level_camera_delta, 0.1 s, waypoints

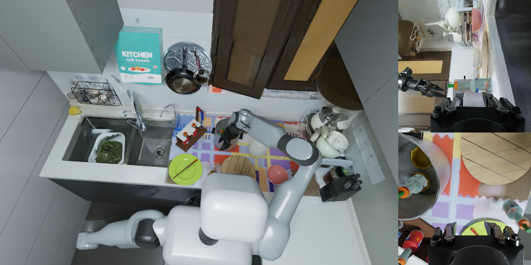R 152 1151 612, -29 96 1, 4 3 -100, 55. L -3 1285 326, 71 0 71, -1 100 0, 35. Camera 1349, 2 85 52, 100 -2 0

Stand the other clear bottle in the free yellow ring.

R487500452500485496501 L500500500500500502501
